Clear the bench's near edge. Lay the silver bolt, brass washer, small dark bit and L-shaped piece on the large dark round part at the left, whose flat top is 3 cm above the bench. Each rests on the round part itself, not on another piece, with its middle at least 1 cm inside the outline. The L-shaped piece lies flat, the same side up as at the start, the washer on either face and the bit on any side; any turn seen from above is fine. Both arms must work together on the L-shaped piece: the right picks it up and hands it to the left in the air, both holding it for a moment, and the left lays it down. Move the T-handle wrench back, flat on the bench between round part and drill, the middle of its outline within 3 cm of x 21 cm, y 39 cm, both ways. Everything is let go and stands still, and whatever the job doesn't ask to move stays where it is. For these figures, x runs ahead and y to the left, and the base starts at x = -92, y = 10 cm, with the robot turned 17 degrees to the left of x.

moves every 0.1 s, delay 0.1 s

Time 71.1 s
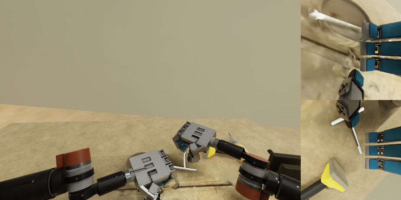C521 R545628388517596524522520405028e632611297 L509636348493596529556480581003e391593309 E500521

L499501502
L499501502
L499501502
L499501502
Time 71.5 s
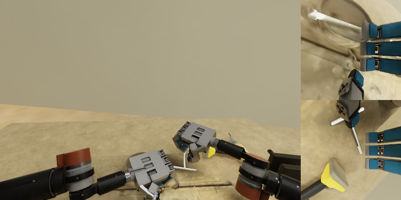C521 R545628388517596524522520405028e632611297 L509637349493596528556480581003e391593309 E500521

L499501502
L499501502
L499501502
L499501502
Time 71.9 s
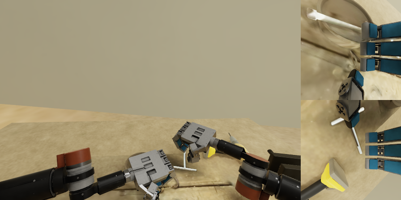C521 R545628388517596524522520405028e632611297 L509637350493596528556480581003e390593309 E500521

L499501502
L499501502
L499501502
L499501502
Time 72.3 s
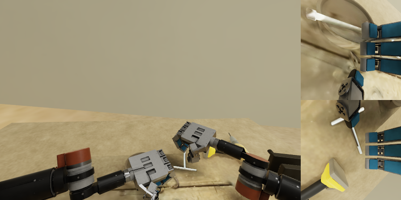C521 R545628388517596524522520405028e632611297 L508638351493596528556480581003e390593309 E500521

L499500502
hold
hold
hold
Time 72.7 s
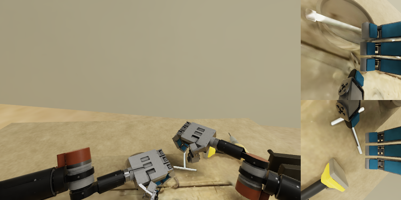C521 R545628388517596524522520405028e632611297 L508638351493596528556480581002e390593309 E500521

hold
L500500500
L500501500
hold
hold
hold
hold
L500501500
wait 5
L499500495
L497500491
L496500490
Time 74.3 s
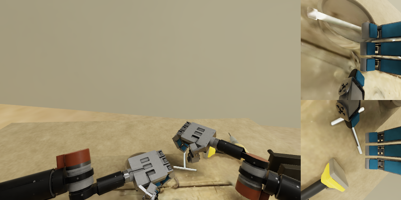C521 R545628388517596524522520405028e632611297 L508639350493596529556480581002e390594309 E500521

L496500490
L497500490
L497500490
L496500490
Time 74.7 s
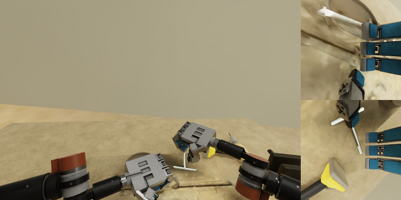C521 R545628388517596524522520405028e632611297 L506639346493596529556480581002e387597308 E500521

L496500490
L496500490
L497500490
L497500490
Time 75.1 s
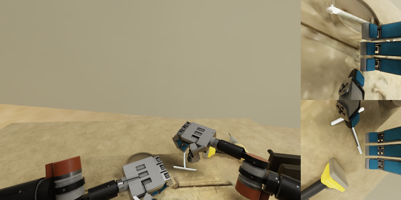C521 R545628388517596524522520405028e632611297 L505639341493596529556480581002e384599307 E500521

L496500490
L496500490
L497500491
L498500495
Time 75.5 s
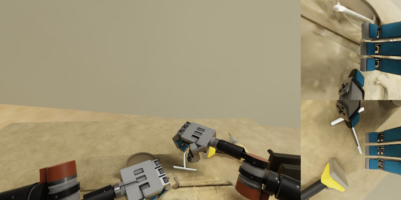C521 R545628388517596524522520405028e632611297 L503639337493596529556480581002e383601306 E500521

L499494498
L500488500
L498481492500501500528
L496477483500501500528
